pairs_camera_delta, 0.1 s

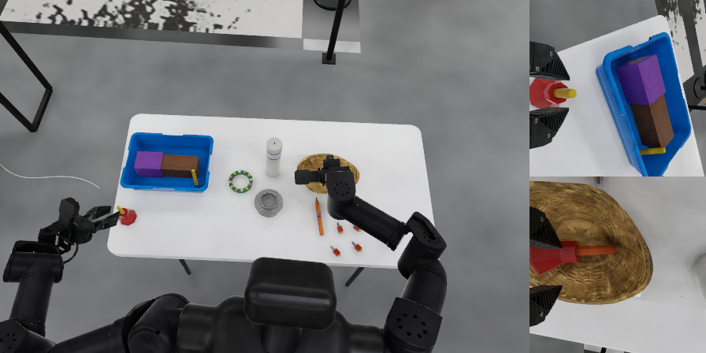R 244 -28 1359, 13 -7 99, -7 -100 -6, 44. L -523 125 1247, 32 -25 91, 88 44 -19, 33. Camera 1298, 1 -44 -90

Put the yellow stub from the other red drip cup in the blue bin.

R: position x=+0 y=+0 z=+0 grip=+1 | L: position x=+5 y=-4 z=+14 rotation rx=-0.1 ry=+0.0 rz=+0.1 grip=+1
